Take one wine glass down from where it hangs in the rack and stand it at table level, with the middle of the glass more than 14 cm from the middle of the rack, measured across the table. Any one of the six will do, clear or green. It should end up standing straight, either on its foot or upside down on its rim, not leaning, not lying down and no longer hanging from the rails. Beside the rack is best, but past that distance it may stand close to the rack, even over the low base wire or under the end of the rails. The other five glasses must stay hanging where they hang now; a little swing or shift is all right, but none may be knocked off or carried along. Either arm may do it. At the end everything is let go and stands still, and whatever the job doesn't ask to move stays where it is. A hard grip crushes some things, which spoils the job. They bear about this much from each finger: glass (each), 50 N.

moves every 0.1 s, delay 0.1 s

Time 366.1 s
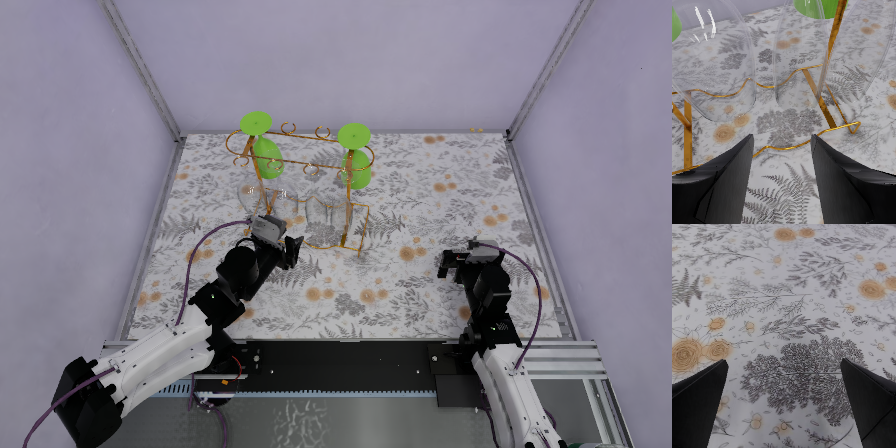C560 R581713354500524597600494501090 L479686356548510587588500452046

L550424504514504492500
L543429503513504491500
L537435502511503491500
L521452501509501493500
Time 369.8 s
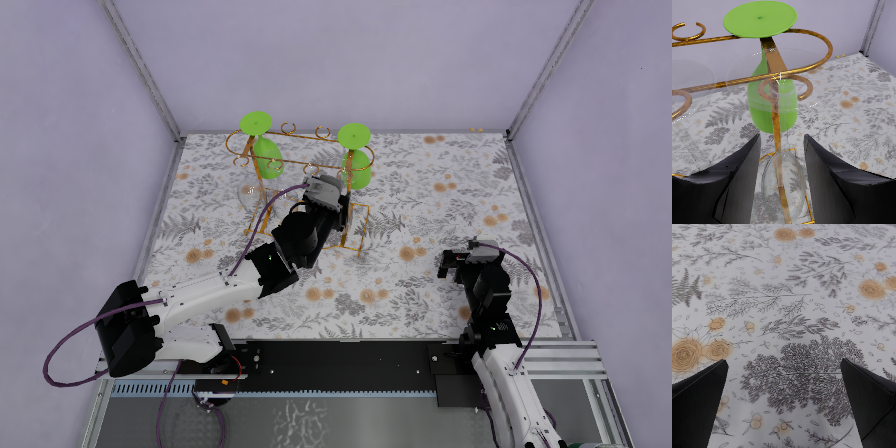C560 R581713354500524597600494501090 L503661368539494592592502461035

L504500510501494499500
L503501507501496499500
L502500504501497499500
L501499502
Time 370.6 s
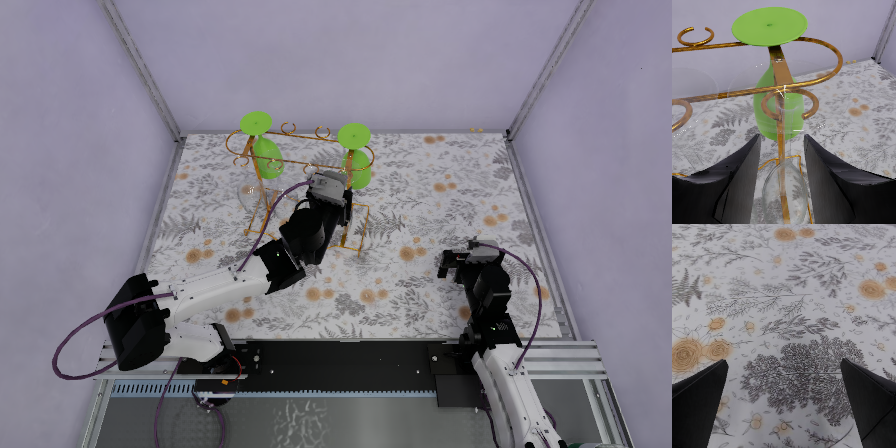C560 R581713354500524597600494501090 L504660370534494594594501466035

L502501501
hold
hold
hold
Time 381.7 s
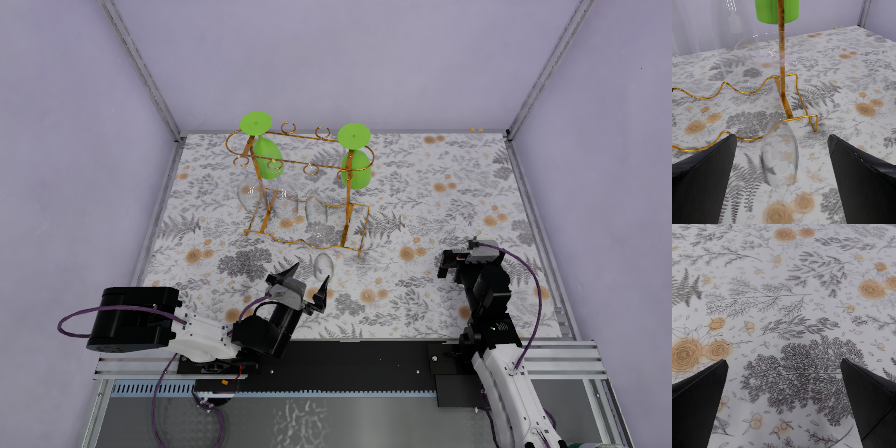C560 R581713354500524597600494501090 L486694333539487591592502461075

hold
hold
hold
hold
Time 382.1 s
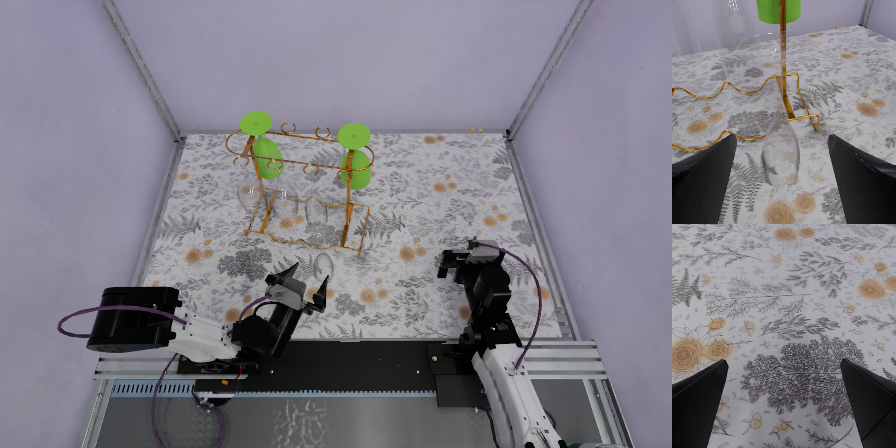C560 R581713354500524597600494501090 L486694333539487591592502461075

hold
hold
hold
hold
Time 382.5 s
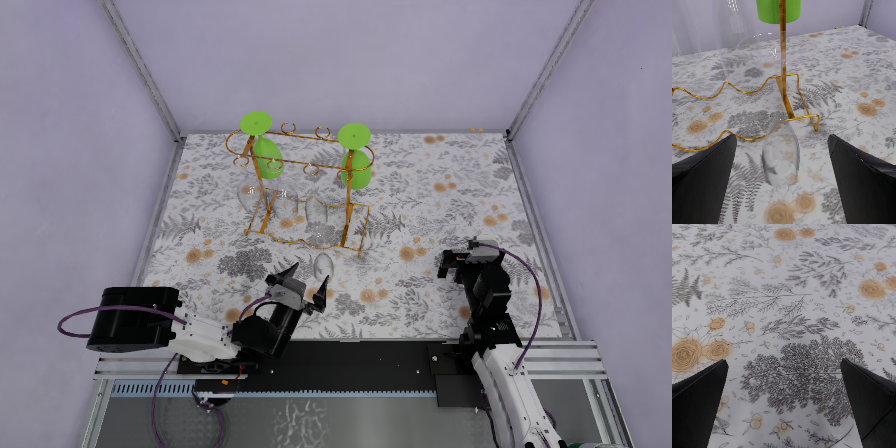C560 R581713354500524597600494501090 L486694333539487591592502461075

hold
hold
hold
hold
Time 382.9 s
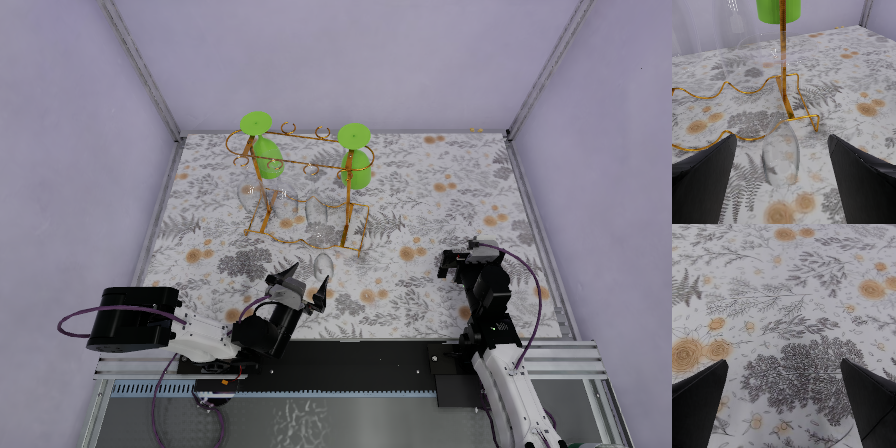C560 R581713354500524597600494501090 L486694333539487591592502461075

done
